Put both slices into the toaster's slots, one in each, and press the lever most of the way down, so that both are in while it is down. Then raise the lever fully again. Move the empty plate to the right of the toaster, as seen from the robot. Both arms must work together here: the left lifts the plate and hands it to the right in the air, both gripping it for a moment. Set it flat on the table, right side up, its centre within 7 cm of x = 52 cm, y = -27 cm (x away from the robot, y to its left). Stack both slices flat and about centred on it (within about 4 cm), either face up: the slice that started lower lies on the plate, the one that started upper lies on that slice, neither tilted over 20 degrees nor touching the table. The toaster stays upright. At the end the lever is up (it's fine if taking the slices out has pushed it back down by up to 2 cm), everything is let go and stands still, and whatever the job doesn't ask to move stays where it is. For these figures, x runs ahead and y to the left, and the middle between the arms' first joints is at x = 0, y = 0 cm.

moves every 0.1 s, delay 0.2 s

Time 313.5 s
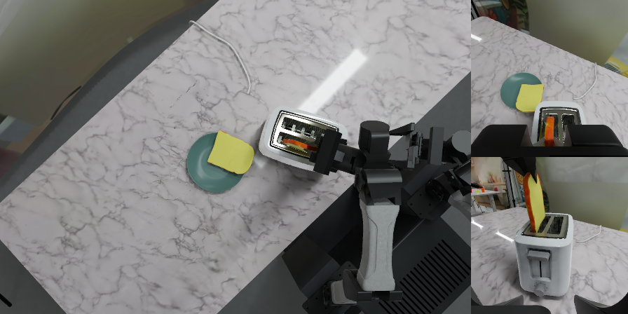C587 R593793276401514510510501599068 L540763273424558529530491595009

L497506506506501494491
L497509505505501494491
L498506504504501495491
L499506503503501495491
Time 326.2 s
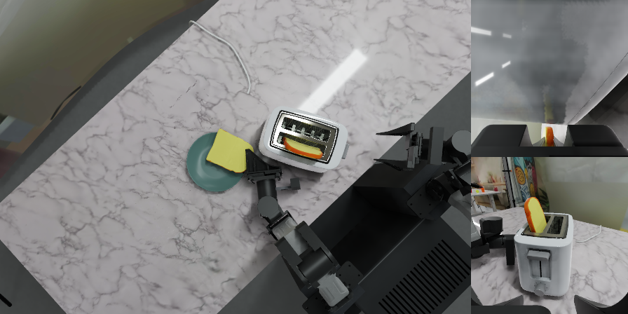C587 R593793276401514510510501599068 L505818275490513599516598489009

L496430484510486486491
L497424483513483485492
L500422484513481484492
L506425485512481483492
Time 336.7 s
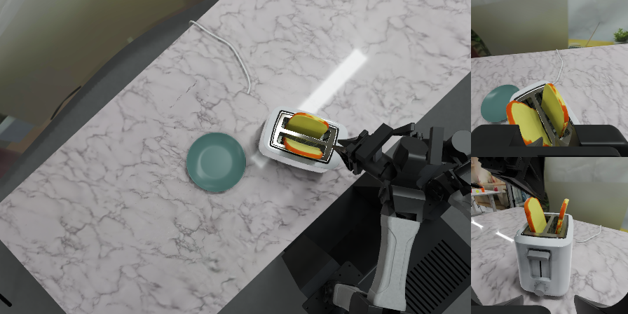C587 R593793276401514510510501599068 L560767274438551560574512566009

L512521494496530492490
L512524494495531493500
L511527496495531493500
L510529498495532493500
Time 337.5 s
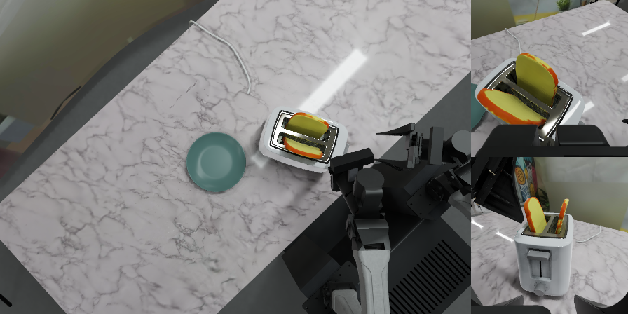C587 R593793276401514510510501599068 L560779266479564574596501526000

L503511506501504501500
L501510506501503501500
L501513505
L500516504
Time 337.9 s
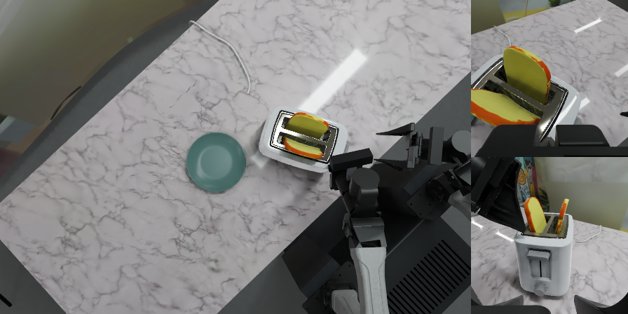C587 R593793276401514510510501599068 L562782267483563576598499522000

L499515504
L499515504
L499512503
L499510503
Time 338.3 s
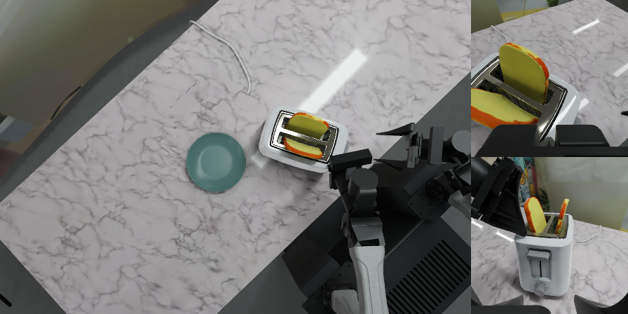C587 R593793276401514510510501599068 L563785267484563576598499521000

L499509502
L499509502
L499509502
L499509501
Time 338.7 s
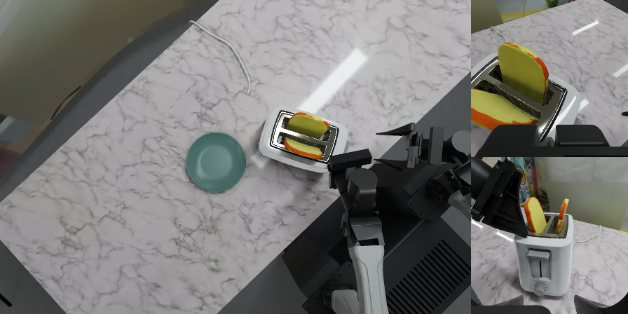C587 R593793276401514510510501599068 L563785267484562577598499521000

L499509501
L499509500
L499509499
L500508499
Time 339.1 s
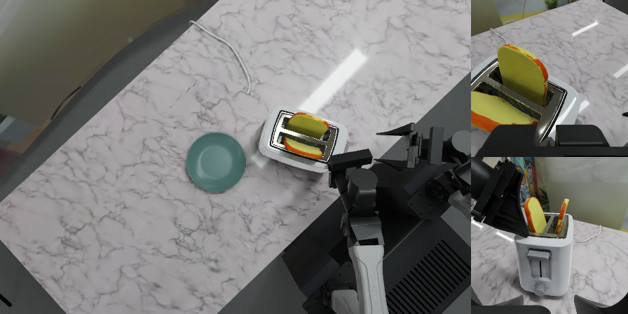C587 R593793276401514510510501599068 L562785268484561577598500520000

L500508499
L500508499
L500508498
L500508498497500500500
L500508498497500500500
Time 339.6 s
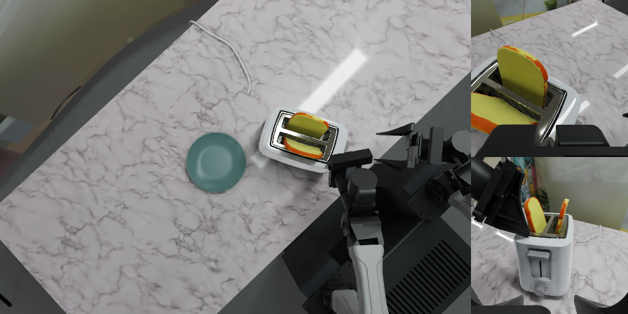C587 R593793276401514510510501599068 L562785268484561578598500520000

L500508498497500500500
L500508497497500500500
R487501495499506499492 L500508497497500500500
R473501490499511498492 L500507497497500500500
R465501488499515498500 L500507497497500500500
R477499504500519499500 L500507497497500500500
R482498521501523500500 L500508497497500500500
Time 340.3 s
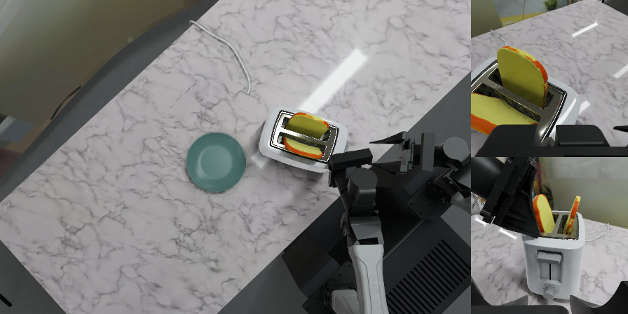C587 R585794266402517504504501600061 L562785268484561578598500520000

R483496525501523501500 L500508497497500500500
R480492517502517503500 L500507497497500500500
R481486512502513504500 L500508497497500500500
R487480514503511507500 L500507497497500500500
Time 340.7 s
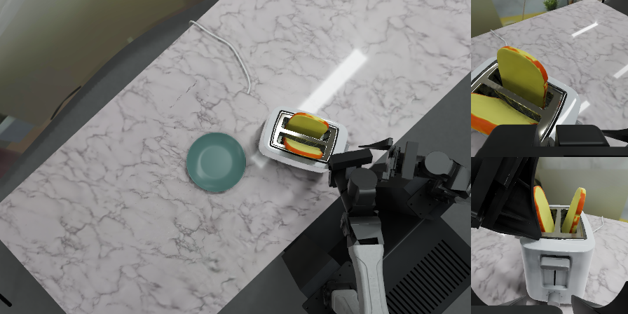C587 R579799268405525518519501598060 L562785268484561578598500520000

R487476514503509508500 L500507497497500500500
R487477512502506508500 L500507497497500500500
R485480509501504507500 L500507497497500500500
R485481507501502506500 L500507497497500500500
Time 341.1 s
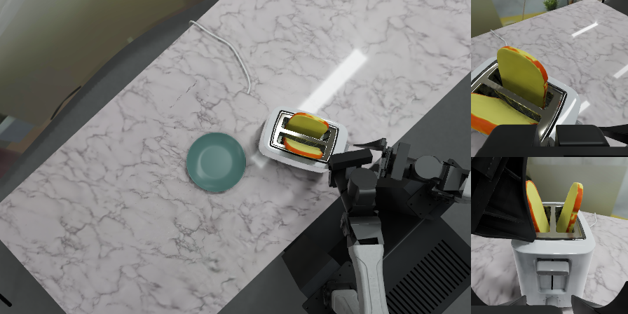C587 R577799270407524526527500596060 L562785268484561578598500520000

R485481506502502506500 L500508497497500500500
R485481506502501506500 L500508497497500500500
R488482505502501506500 L500507497497500500500
R491483504502501506500 L500507497497500500500
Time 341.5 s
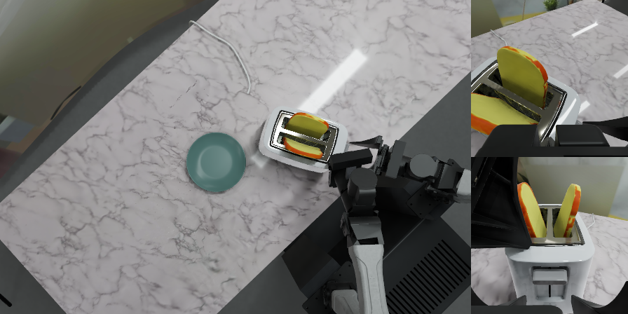C587 R574798272407524527528500596060 L562785268484561578598500520000

R493483503502501506500 L500507497497500500500
R494484503501501506500 L500507497497500500500
R495485503501501505500 L500507497497500500500
R495486502501501504500 L500507497497500500500
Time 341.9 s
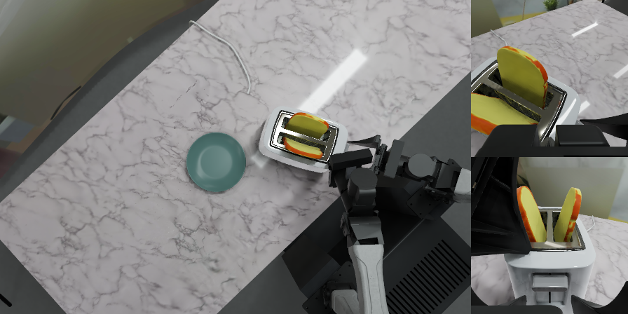C587 R573798272407523528528500596060 L562785268484561578598500520000

R496488502501501504500 L500507497497500500500
R497491502501501503500 L500507497497500500500
R498496501 L500507497497500500500
L500508497497500500500
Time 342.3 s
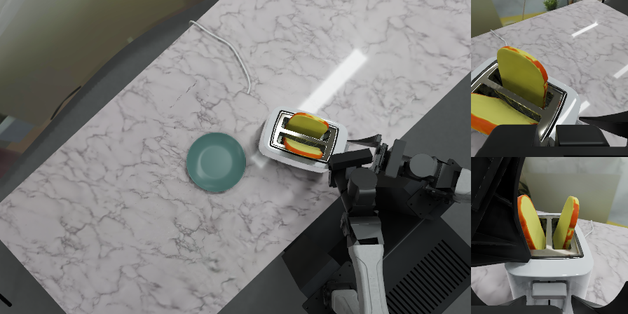C587 R572794273406519529529500596060 L562785268484561578598500520000

L500508497497500500500
L500508497497500500500
L500507497497500500500
L500507497497500500500
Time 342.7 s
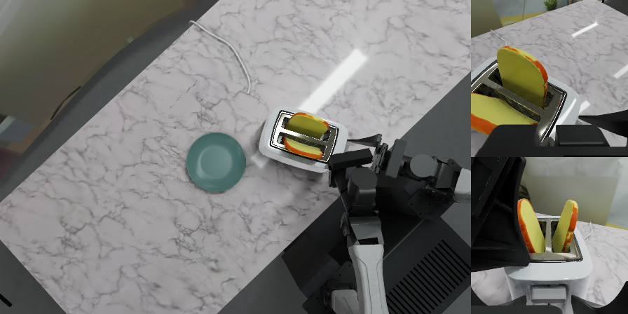C587 R571794273406518529529500596060 L562785268484561578598500520000

R500501499500499500460 L500508497497500500500
R500501499500499500460 L500507497497500500500
R500501499500499500460 L500507497497500500500
R501501500500500500460 L500507497497500500500
R501500500500500500460 L500507497497500500500
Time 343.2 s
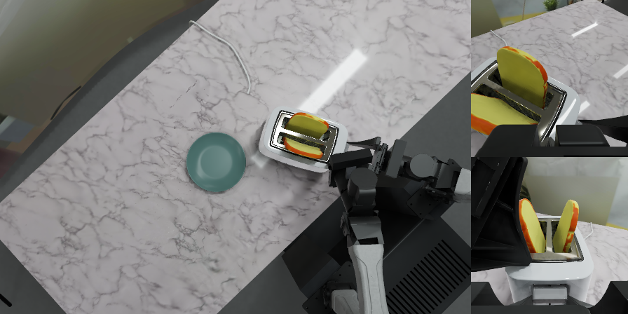C587 R571794273406518529529500596042 L562785268484561578598500520000

R501501500500500500460 L500508497497500500500
R501511500 L500508497497500500500
R500521500 L500507497497500500500
R500520499 L500507497497500500500
R500523499 L501508497497500500500
R501520500 L500507497497500500500
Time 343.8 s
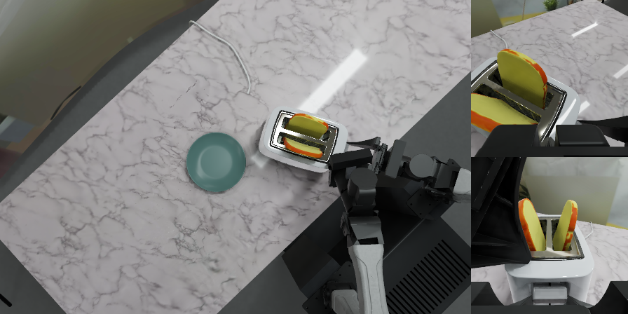C587 R571798273406519529529500596041 L562785268484561578598500520000

R501519500 L500507497497500500500
R501513500 L501508497497500500500
R501511500 L501508497497500500500
R501510500 L500508497497500500500
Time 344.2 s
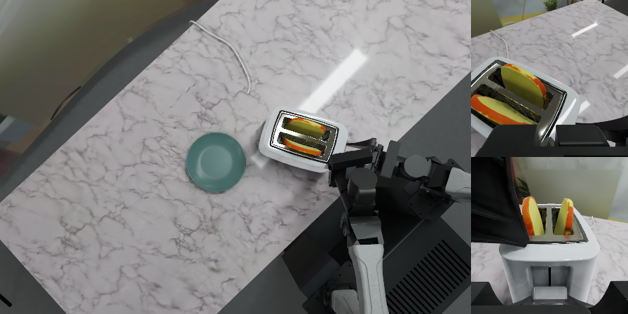C587 R571803273406520529529500596041 L562785268484561578598500520000

R501511499 L500508497497500500500
R501510499 L501507497497500500500
R501510500 L501507497497500500500
R501510500 L500507497497500500500
